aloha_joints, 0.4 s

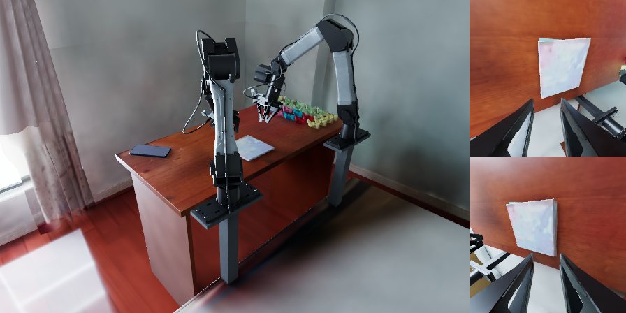R joints 17 106 66 -43 -23 19, 310 -144 108, -1 40 -92, 0 -92 -40, 40. L joints -32 112 72 -40 22 -35, 296 51 103, -5 -40 -91, 2 -91 40, 41. Camera -544 744 657, 66 -55 -52, -64 -76 0
[-0.558, 1.955, 1.264, -0.697, 0.383, -0.606, 0.42, 0.303, 1.848, 1.145, -0.748, -0.396, 0.329, 0.41]

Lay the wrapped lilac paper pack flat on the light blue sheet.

[-0.554, 1.946, 1.276, -0.692, 0.361, -0.597, 0.41, 0.296, 1.832, 1.141, -0.761, -0.399, 0.323, 0.40]
